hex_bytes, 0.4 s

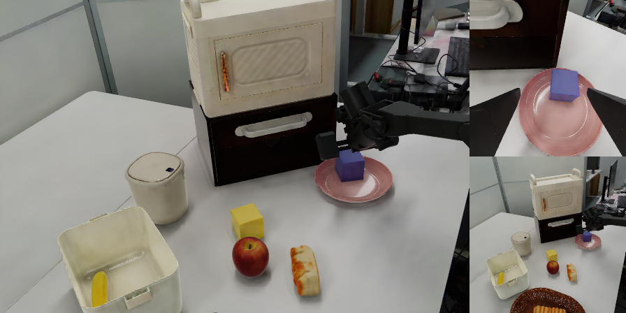R 225 663 1019, -14 68 72, 98 -2 20, 86. Camera 797, -4 55 83, 100 8 0

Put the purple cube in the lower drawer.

7AA91F9A574F81187A000
